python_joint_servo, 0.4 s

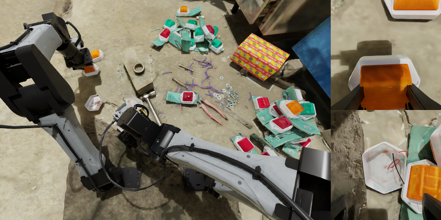R joints 60 83 37 -2 0 10, 182 132 75, 33 59 -74, 79 -60 -13, 75. L joints 22 134 114 -52 1 2, 490 381 52, 29 10 -95, 34 -94 1, 38. Camera 62 -2 563, 37 0 -93, 1 -100 1
right.servo_j([1.052, 1.452, 0.650, -0.028, -0.007, 0.173])
right.gripper.move(0.075)
left.servo_j([0.387, 2.340, 1.990, -0.915, 0.017, 0.036])
left.gripper.move(0.038)

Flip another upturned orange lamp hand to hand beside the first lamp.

right.servo_j([1.035, 1.444, 0.657, -0.069, -0.030, 0.155])
right.gripper.move(0.074)
left.servo_j([0.386, 2.337, 1.977, -0.879, 0.016, 0.037])
left.gripper.move(0.000)
